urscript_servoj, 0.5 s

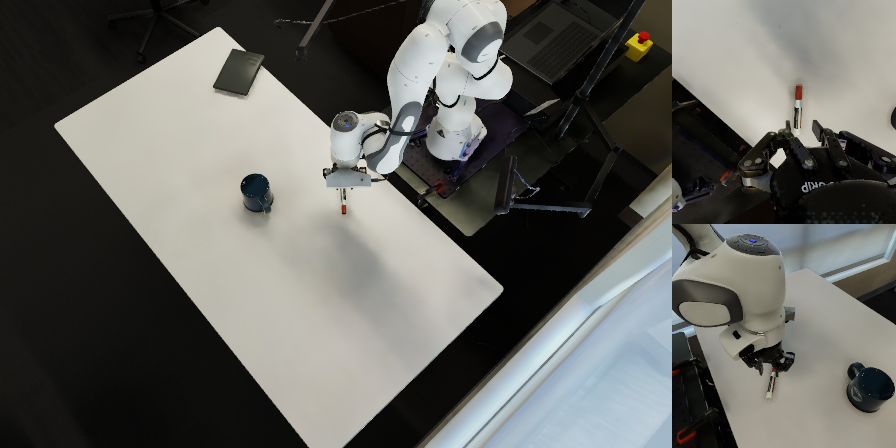R joints 33 11 -42 -154 22 161 99, 390 -97 79, -1 0 -100, 76 -64 -1, 44. Camera 1013 548 1587, -30 -33 -89, -74 67 0
servoj([0.5765, 0.1981, -0.7399, -2.6937, 0.3768, 2.8098, 1.7337])
rq_move(128)

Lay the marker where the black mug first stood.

servoj([0.3240, 0.4025, -0.4119, -2.6133, 0.7210, 2.9263, 1.4631])
